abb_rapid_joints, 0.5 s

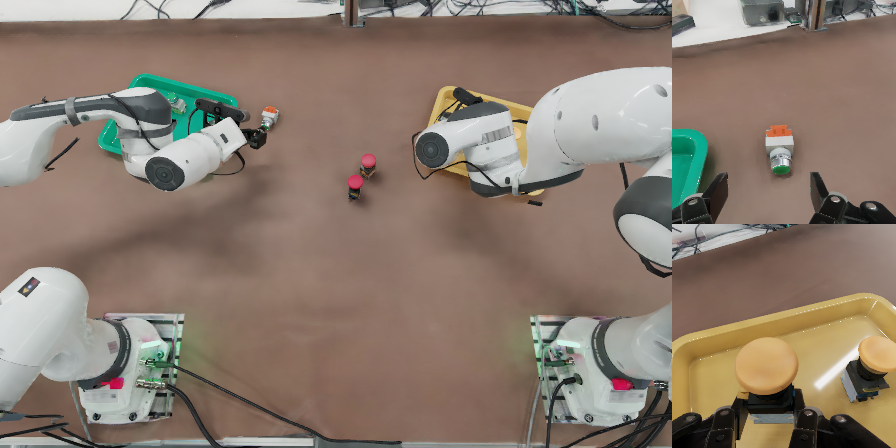R joints 58 30 -24 -123 -70 141 138, 555 -310 64, 57 -48 -66, -64 -77 0, 37. L joints 61 79 -74 -139 148 126 -84, 553 270 83, 72 -26 -64, -34 -94 0, 68. Camera -12 32 936, 33 2 -95, 0 -100 -2
T_ROB_R: MoveAbsJ [57.5,29.7,-24.5,-122.9,-69.5,140.6,138.2], vmax, fine, tool0;
T_ROB_R: g_MoveTo 36.8;
T_ROB_L: MoveAbsJ [61.3,79.1,-73.5,-139.2,147.9,125.8,-83.9], vmax, fine, tool0;
T_ROB_L: g_MoveTo 68.1;

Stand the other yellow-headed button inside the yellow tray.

T_ROB_R: MoveAbsJ [57.3,31.1,-25.2,-123.6,-71.4,142.5,140.9], vmax, fine, tool0;
T_ROB_R: g_MoveTo 0.0;
T_ROB_L: MoveAbsJ [60.5,79.5,-72.7,-139.0,148.9,125.1,-84.9], vmax, fine, tool0;
T_ROB_L: g_MoveTo 68.2;
